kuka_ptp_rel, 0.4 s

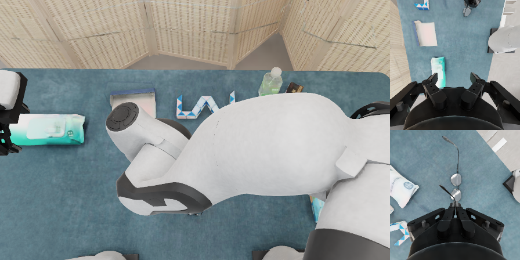R joints 6 8 45 -143 -8 137 147, 261 80 103, -13 -16 -98, -72 69 -2, 2. L joints 7 -38 13 -149 9 112 59, 324 382 323, 1 0 -100, -100 0 -1, 85. Camera 67 0 903, 39 -1 -92, -3 -100 0

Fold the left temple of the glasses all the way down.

R: PTP_REL {A1 0.77, A2 1.20, A3 -0.69, A4 -5.39, A5 -2.02, A6 6.42, A7 2.16}
R: GRIP(0.2)
